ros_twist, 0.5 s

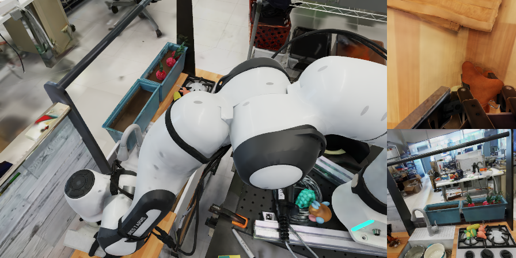R 619 287 137, 0 0 -100, 98 17 0, 31. Camera 286 422 1017, 25 -55 -80, -91 -41 0

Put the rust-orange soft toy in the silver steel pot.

twist: {linear: {x: 0.000, y: 0.001, z: 0.096}, angular: {x: 0.00, y: 0.00, z: 0.00}}
gripper: {position: 0.000}
